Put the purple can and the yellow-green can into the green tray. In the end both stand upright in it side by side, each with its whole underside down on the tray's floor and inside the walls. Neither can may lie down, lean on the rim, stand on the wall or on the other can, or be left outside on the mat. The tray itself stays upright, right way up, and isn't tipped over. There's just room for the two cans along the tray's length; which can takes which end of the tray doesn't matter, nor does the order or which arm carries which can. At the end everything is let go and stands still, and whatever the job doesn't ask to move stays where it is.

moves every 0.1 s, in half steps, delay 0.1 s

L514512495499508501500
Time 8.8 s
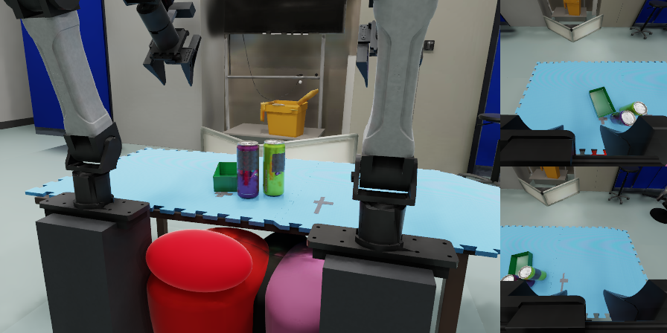C515 R575509456522569569595499470073 L455509495522568570595501469073

L529524489496514501500
L546542481494520503500
L563562473491524505500
L566576468487524507500
L565584466487522507500
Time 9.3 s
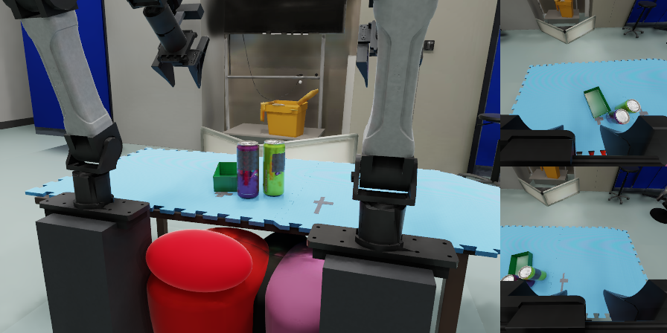C515 R575509456522569569595499470073 L464513493530568567591501459073

L564584472487520507500
L566592473487520507500
L549580479487514507500
L546582479487512507500
L552580476488514508500
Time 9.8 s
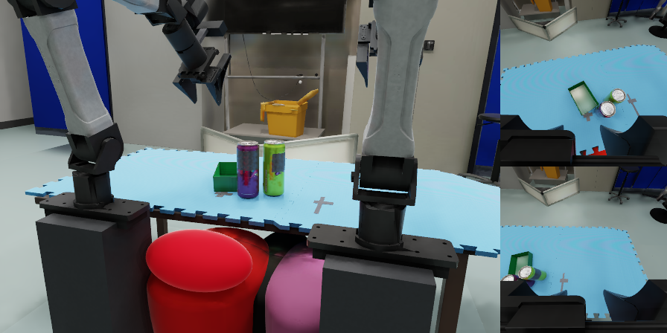C515 R575509456522569569595499470073 L475521488537571560584501446073

L560588473487516507500
L545582474487512510500
L535576478488508508500
L530568480488508508500
L529566481490508507500
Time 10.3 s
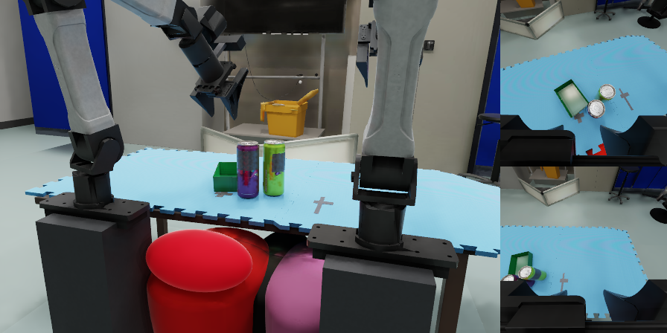C515 R575509456522569569595499470073 L487530485543573554577501436073

L522568479488508508500
L516564479488506508500
L509556480488504508500
L508554479488506508500
L508554479488508508500
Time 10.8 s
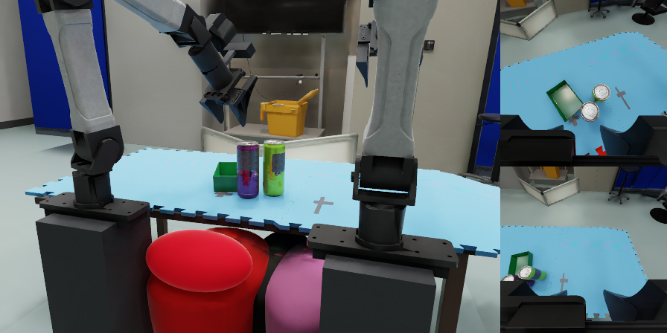C515 R575509456522569569595499470073 L491533484545573551575501433073

L508556479487508510500
L509558478487510510500
L509556475487512510500
L506548478488510508500
L502544479488508508500
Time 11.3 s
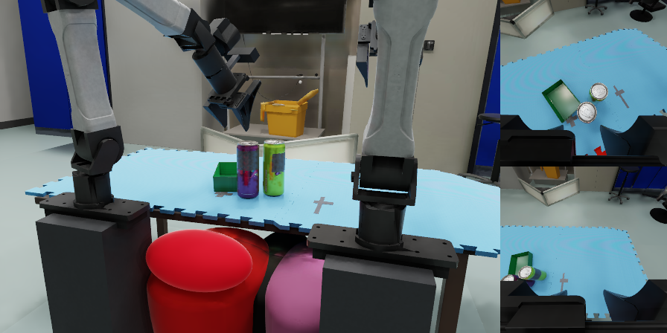C515 R575509456522569569595499470073 L493536483546575548572500431073

L499542482491506508500
L498540483491506508500
L498540483491506508500
L496540484491506508500
L495538483491504508500
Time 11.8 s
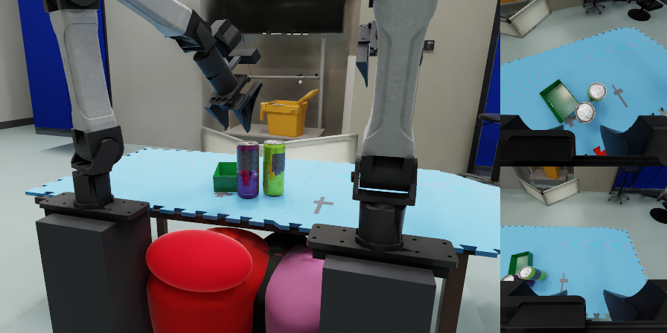C515 R575509456522569569595499470073 L494538482546576546571499430073

L493528487494504506500
L496514493
hold
hold
hold
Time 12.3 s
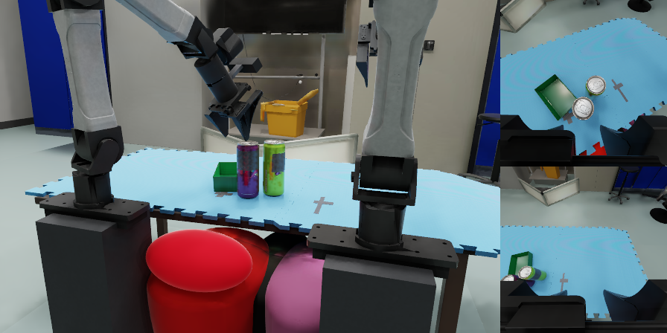C515 R575509456522569569595499470073 L493541481545578543570499429073

L510516510
L518534519
L528556529
L533568532
L532554531
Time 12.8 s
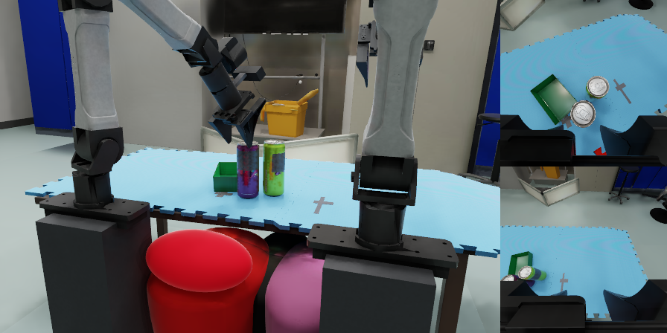C515 R575509456523569569595499470073 L496550484544580542570499428073

L532540531
L532528531506498494500
L526514525506498494500
L519502518504498496500
L514488515504498496500
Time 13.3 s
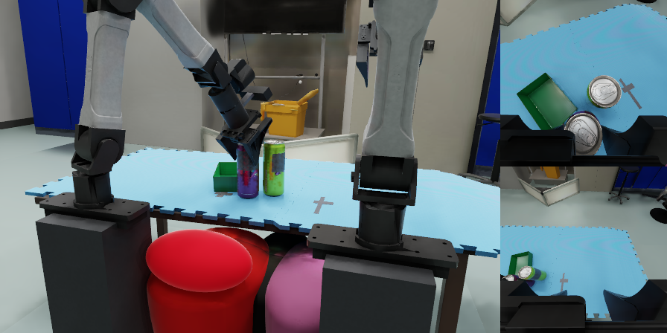C515 R575509456523569569595499470073 L499558486543580541570499428073

L512484513506498494500
L511486512504498496500
L510486510
L508488509503498497460
L507488507503498497460
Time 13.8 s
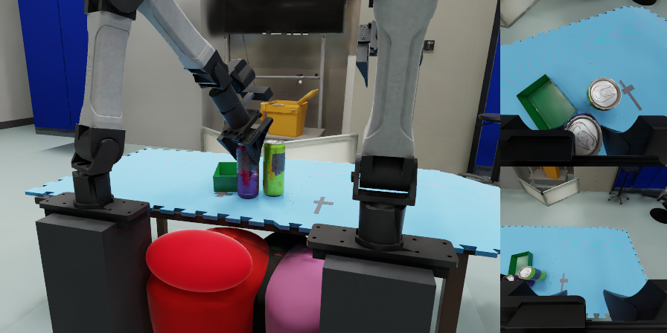C515 R575509456523569569595499470073 L500558487544579542570499428067

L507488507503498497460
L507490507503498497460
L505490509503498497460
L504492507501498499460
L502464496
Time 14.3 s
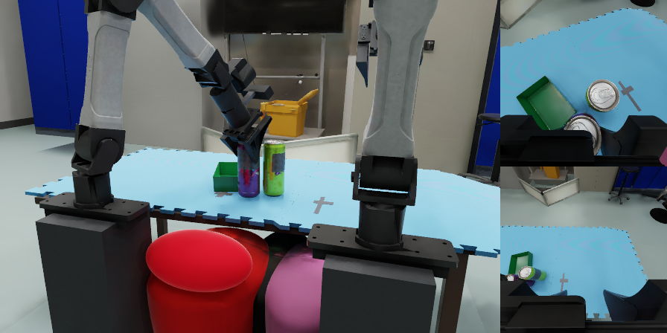C515 R575509456523569569595499470073 L501557487545579542569499428055

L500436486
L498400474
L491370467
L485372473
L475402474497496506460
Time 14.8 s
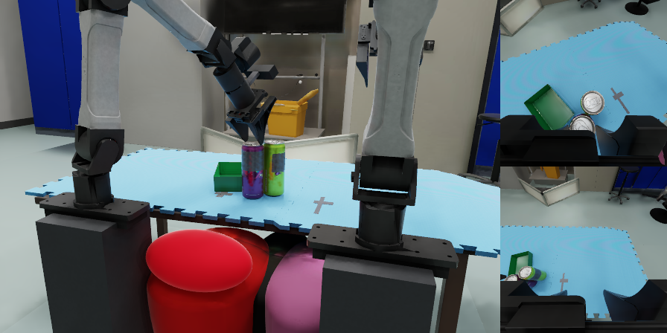C515 R575509456523569569595499470073 L505540487549575545569499427041

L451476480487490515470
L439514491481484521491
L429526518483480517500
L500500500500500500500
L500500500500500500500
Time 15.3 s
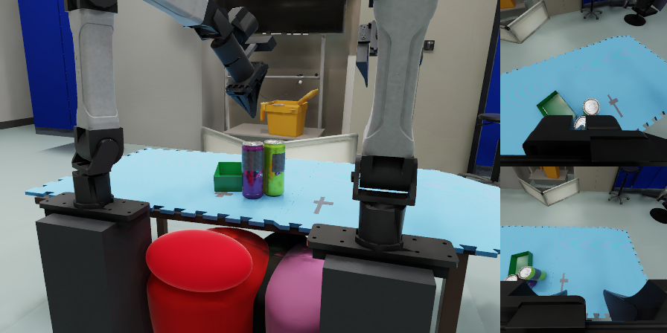C515 R575509456523569569595499470073 L502528490547573549572499431000

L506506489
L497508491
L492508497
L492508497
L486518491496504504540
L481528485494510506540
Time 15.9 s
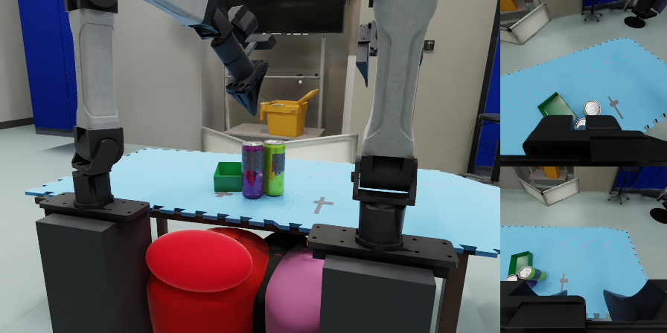C515 R575509456523569569595499470073 L504528489549573548571499430004

L470544474493516507540
L463558464493522510540
L459556465493520510527
L464538474497520506517
L472520479501520501500
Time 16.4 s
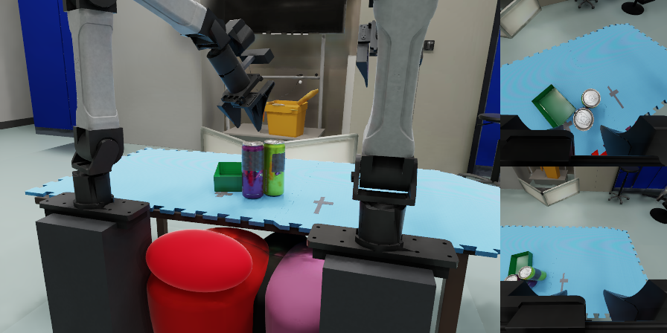C515 R575509456523569569595499470073 L500537484548578541566499425075

L476516481501518499500
L479514484501516499500
L481514485500514500500
L481514485501514501500
L481516485501514501500
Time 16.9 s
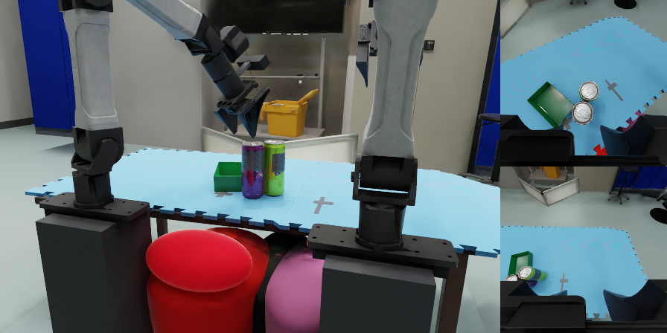C515 R575509456523569569595499470073 L498540482550579536560498420075

L478516485500516503500
L479514487499514501500
L482508490500510500500
L483508488500508500500
L483508488500506500500
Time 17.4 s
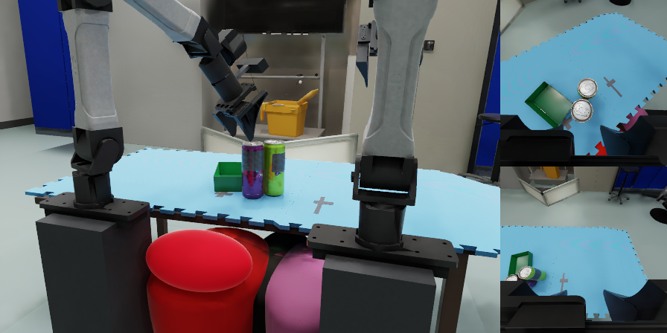C515 R575509456523569569595499470073 L497541481551579533556498417075

L485506490
L486504491
L489502494
L494500497
hold
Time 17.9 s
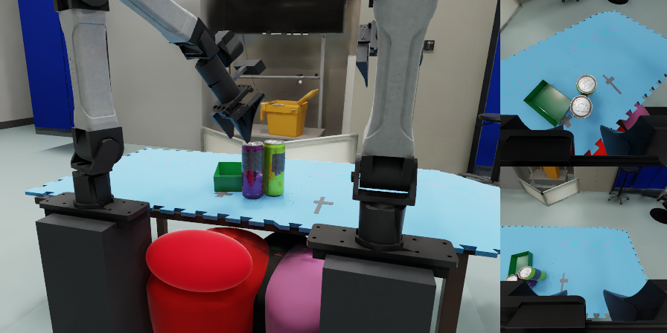C515 R575509456523569569595499470073 L495542480552579532554498416075

hold
hold
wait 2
L508518512
L516536520
L525556526
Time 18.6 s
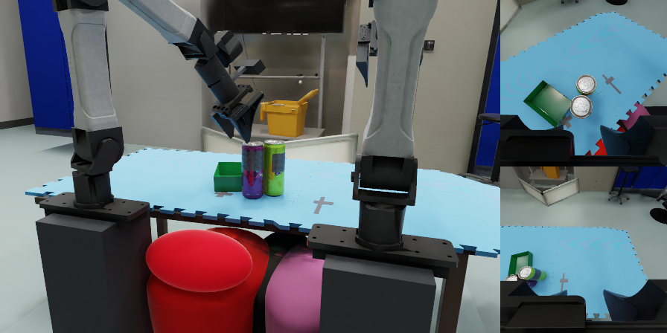C515 R575509456523569569595499470073 L496542481553578533554499416075

L526572525
L526572519496500504500
L524558516
L524544513
L521538510
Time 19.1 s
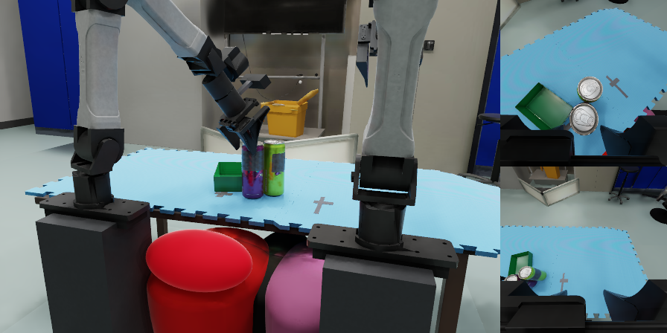C515 R575509456523569569595499470073 L499551485553578533554499416075

L518538508
L514538506
L513538505496498504500
L514538503496498504500
L514538503496498504500
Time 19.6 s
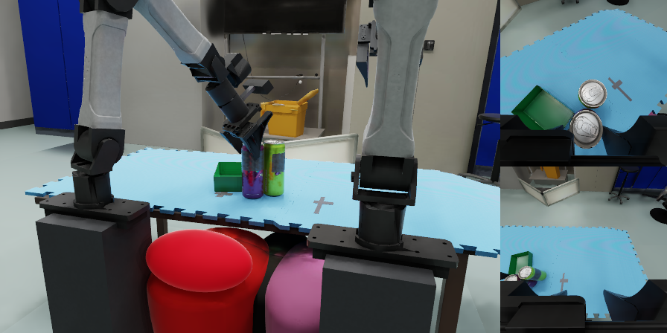C515 R575509456523569569595499470073 L501554487554578533554499416075

L513532502496498504500
L511524500
L510520499
L510518499
L510518499
L509518497
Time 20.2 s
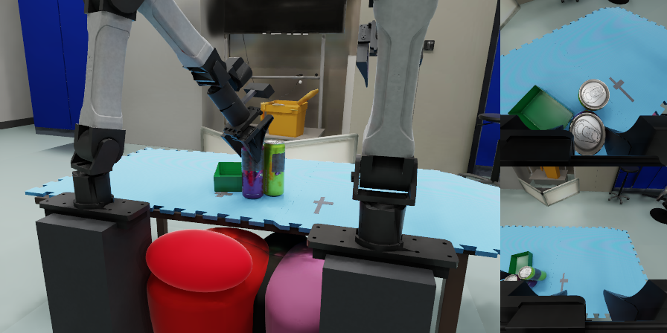C515 R575509456523569569595499470073 L502557487553578533554499416075

L509514497
L510504499
L508496506
L504492507
L501494507
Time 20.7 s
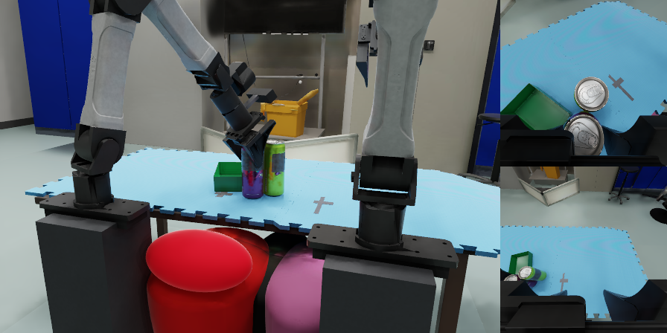C515 R575509456523569569595499470073 L503559487553579531554498416075

hold
hold
hold
L499502499500500500460
L499502499500500500460
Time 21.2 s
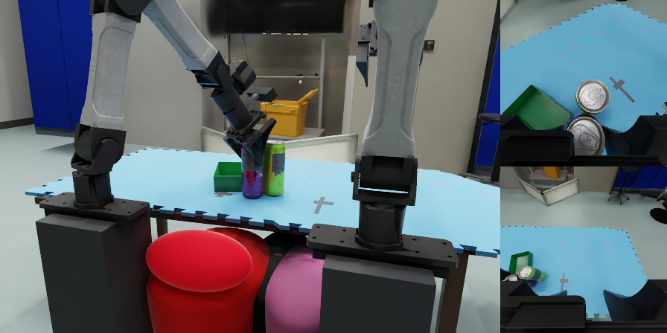C515 R575509456523569569595499470073 L503559487552579532554498416068

L499500499500500500460
L499502499500502500460
L499500499500502500460
L499502499500502500460
L496484496
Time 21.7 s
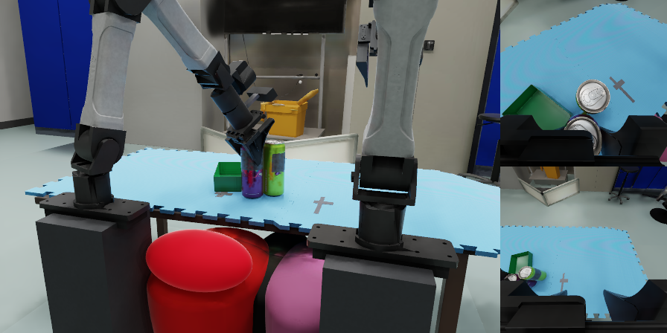C515 R575509456523569569595499470073 L503559487552579532555498416055

L492466491
L485436484
L479406475
L478380474
L481364477506502494490
L469372485504498496490
L455388490
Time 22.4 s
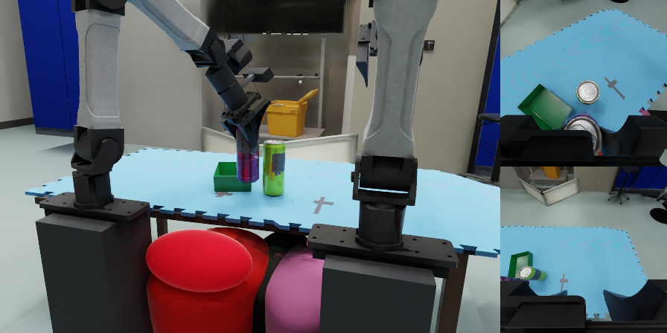C515 R575509456523569569595499470073 L500544484552579532555498416055

L439428514499490501490
L427458536497484503490
L429478545500484503490
L449484557501482501490
L468484568501482499490
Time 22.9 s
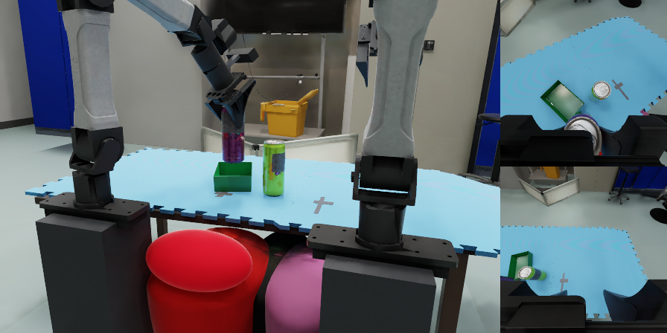C515 R575509456523569569595499470073 L489535490547580537564498424055

L481486573504482499490
L486494582501476499490
L492498585501472499490
L499496583503472497490
L501496585504468499490
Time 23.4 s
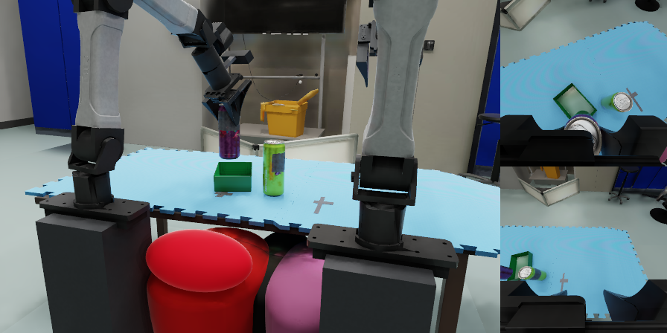C515 R575509456523569569595499470073 L488536503542581542573498431055

L502492581506466497490
L504490579506468497490
L498488557506476497490
L494488549506476497490
L493488542503476497490
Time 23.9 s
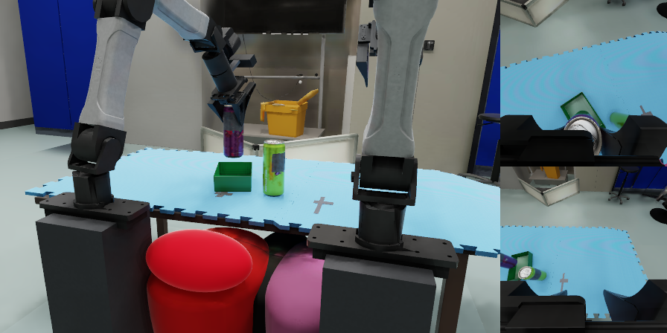C515 R575509456523569569595499470073 L490538515534581548582499443055

L496488545503476497490
L495490541503478497490
L491494531501480499490
L487494527500480500490
L488494525500480500490
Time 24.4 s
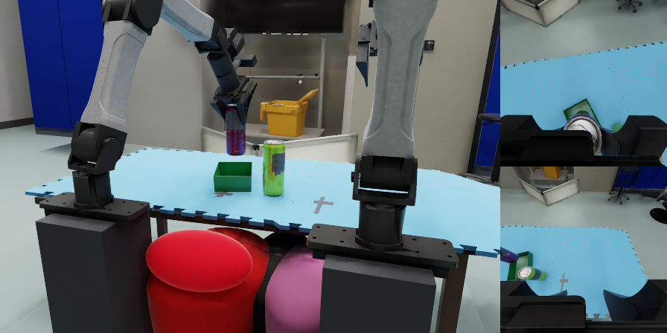C515 R575509456523569569595499470073 L491538521530579553588500452055

L489494527500480500490
L489494524500480500490
L490494518500484500490
L488494511500490500490
L489492505500492500490
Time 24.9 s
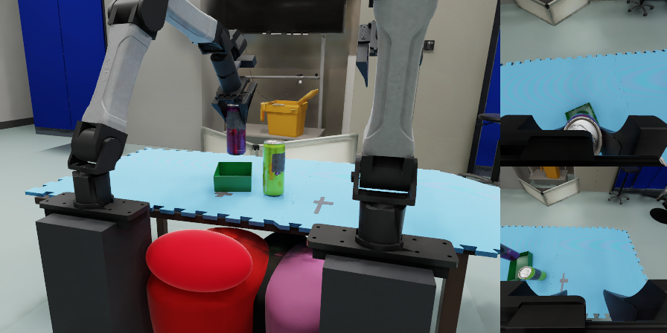C515 R575509456523569569595499470073 L491538525525579556591500459055

L489492505
L490492507
L491492505
L491492505
L491494505
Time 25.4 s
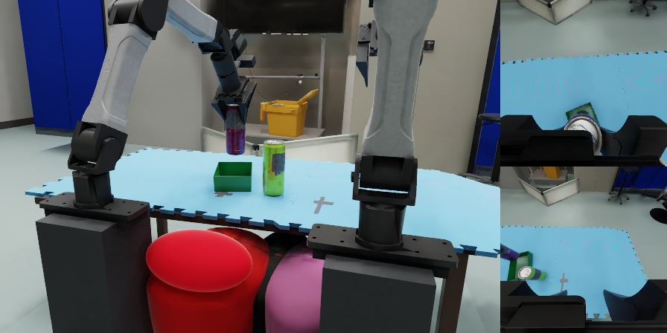C515 R575509456523569569595499470073 L491538525524579556592500461055

L493496504
L496496501
hold
hold
hold
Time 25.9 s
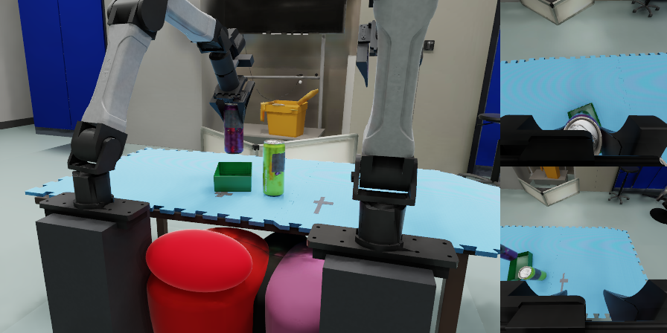C515 R575509456523569569595499470073 L489538526523580556593500462055

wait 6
L504516496
L505534490
L505560490
L502580493
L500568497
L506558506
L508554509506500497490
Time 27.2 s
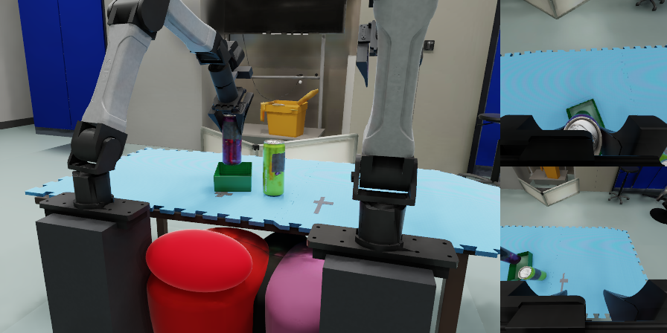C515 R575509456523569569595499470073 L488546524522580555593500463055

L507558507
L503560503
L503556500
L501550499
L501546499
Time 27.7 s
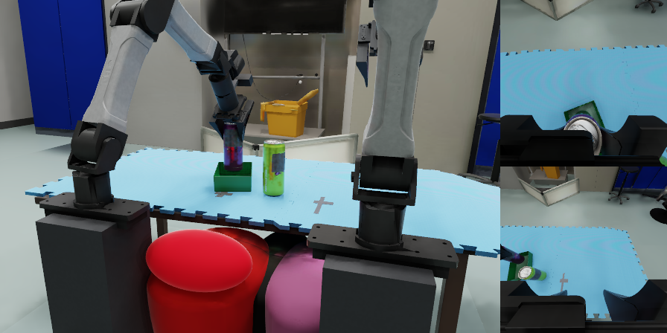C515 R575509456523569569595499470073 L489552525523580556593500463055

L501546499
L500542497
L499542496
L499544493
L499540493
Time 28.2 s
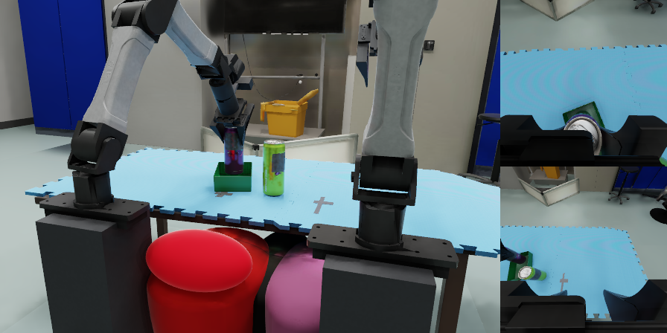C515 R575509456523569569595499470073 L489554526523579557593500463055

L499538493
L499534493
L499532493
L499532493
L499532493
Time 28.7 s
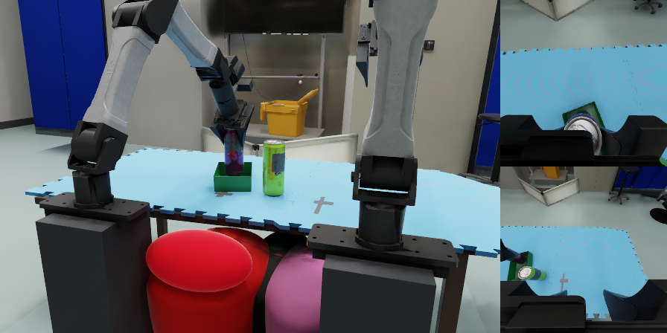C515 R575509456523569569595499470073 L489555526523579557593500463055

L499528493
L499518496
L501506499
L500506497
L500508494
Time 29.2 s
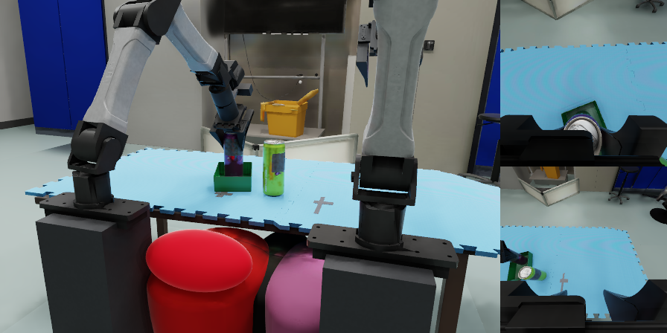C515 R575509456523569569595499470073 L489558525523579557593500463055

L500506494
L500506494
L500506494
L500506494
L499506496
L500506494
L499506496
L499506496499502501520
L497506494499502501520
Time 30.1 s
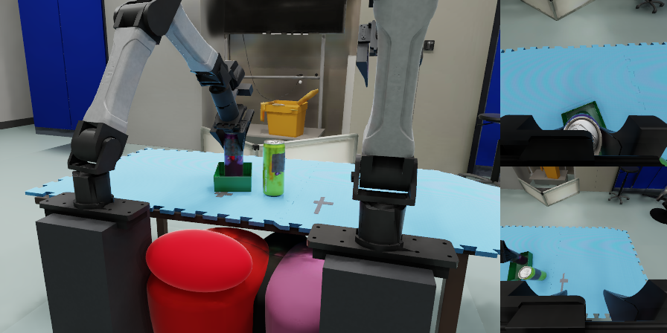C515 R575509456523569569595499470073 L489558525523578558593500463055

L497506494499502501519
hold
L501490504
L503488506
L503488506
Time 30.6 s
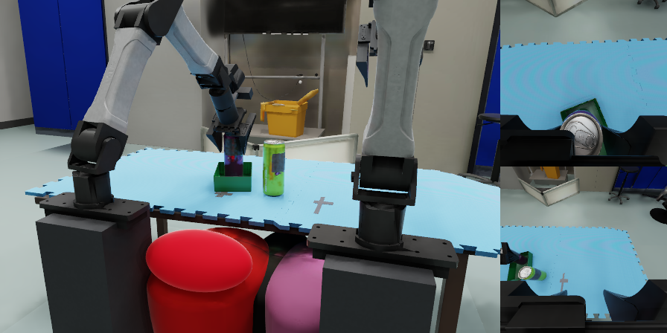C515 R575509456523569569595499470073 L489560524522580556593500463074

L500474497
L497460491
L492430477
L485400461
L484366446503508497500
L486352436503514497500
L509370417500524500500
L534396402496532501500
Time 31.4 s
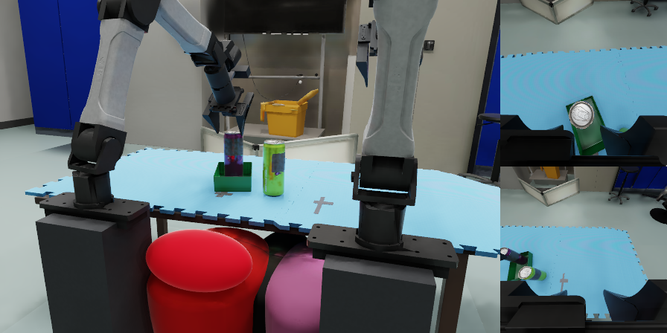C515 R575509456523569569595499470073 L487540517525578558592501460074

L555432398494534503500
L561454404496534501500
L552464418499530499500
L544482428500526497500
L539500430500526497500
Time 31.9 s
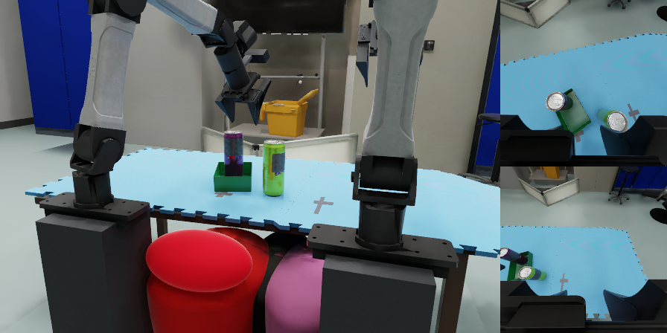C515 R575509456523569569595499470073 L500535501535579550582501443074

L534512434500524497500
L528504457503518494500
L529492472506518492500
L529482484509518489500
L530482482509518489500
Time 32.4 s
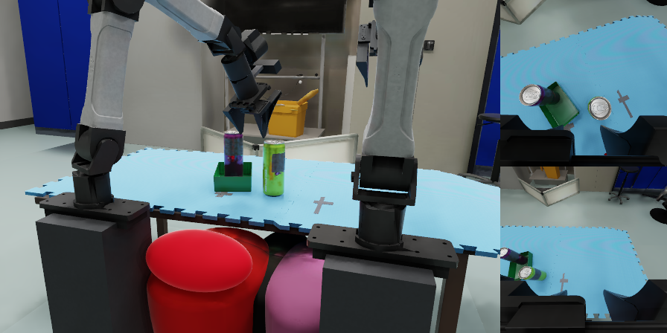C515 R575509456523569569595499470073 L504541491537582543575501434074

L527486480509518489500
L525484482507516490500
L519478491507512490500
L517474495509512489500
L517478492507512490500
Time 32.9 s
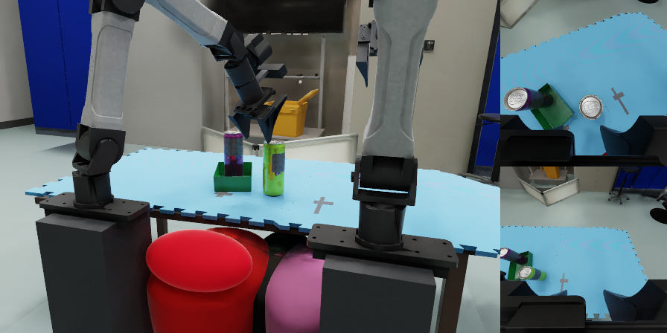C515 R575509456523569569595499470073 L507544488541581541570500429074

L517482489506514492500
L520480486506516492500
L517480489506516492500
L512480492506512492500
L509480495506508492500
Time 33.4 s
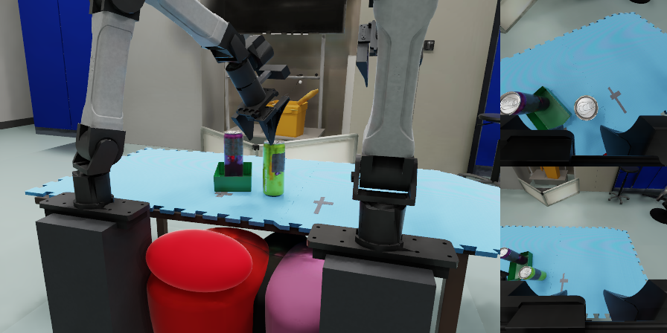C515 R575509456523569569595499470073 L509545486544581539566500425074

L509478497506506492500
L509474497506506492500
L509474497506506492500
L507476499504504493500
L506482500503504494500
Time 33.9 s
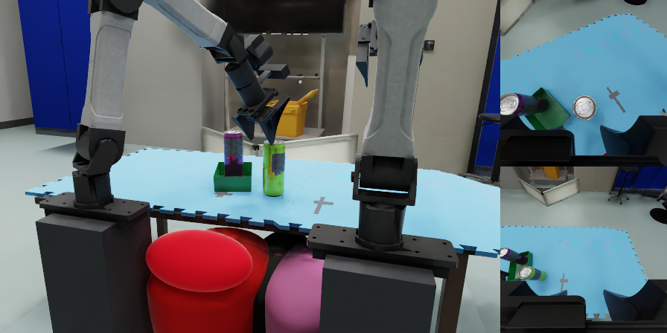C515 R575509456523569569595499470073 L509544486546580539565500424074

L503492500
hold
hold
hold
hold
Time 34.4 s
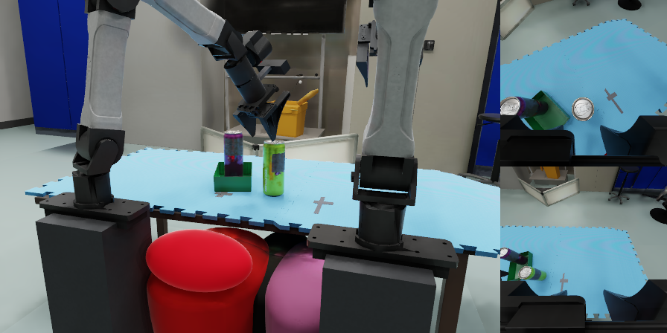C515 R575509456523569569595499470073 L510542486548578539564500423074

L507520507
L517538515
L525556520
L526574522
L524580519496498504500
L522568518
L519554515
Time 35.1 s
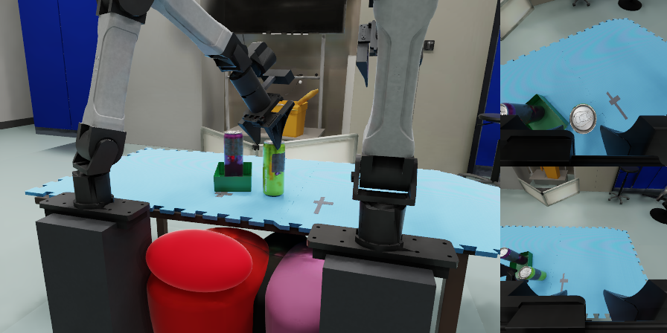C515 R575509456523569569595499470073 L514549489549578540564500423074

L518546513
L515544510
L514544509
L513542507
L514540509
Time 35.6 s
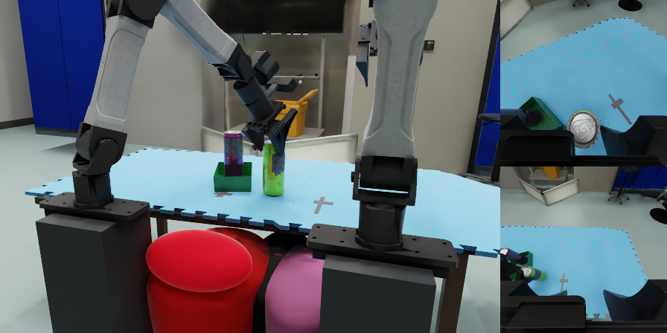C515 R575509456523569569595499470073 L516553491549577540564500423074

L514540509
L513534507
L511526506
L510520505
L508520506
